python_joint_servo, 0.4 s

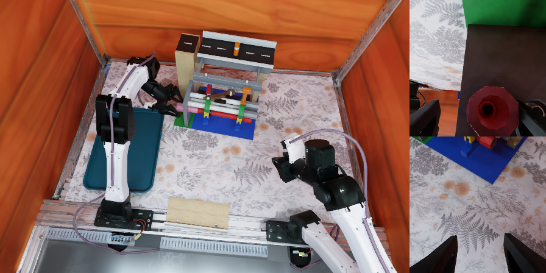R joints 22 38 45 -52 -6 -5, 201 -212 197, 60 35 -71, 48 -88 -2, 42. L joints -5 133 117 -79 45 -87, 424 153 108, -14 -70 -70, 99 -13 -7, 64. Camera -135 19 940, 47 2 -88, 8 -100 2
right.servo_j([0.393, 0.670, 0.787, -0.913, -0.109, -0.092])
right.gripper.move(0.042)
left.servo_j([-0.087, 2.314, 2.037, -1.386, 0.780, -1.523])
left.gripper.move(0.064)

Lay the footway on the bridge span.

right.servo_j([1.150, 0.509, 0.533, -0.822, 0.123, 0.131])
left.servo_j([-0.020, 2.338, 2.224, -1.581, 0.756, -1.443])
left.gripper.move(0.065)
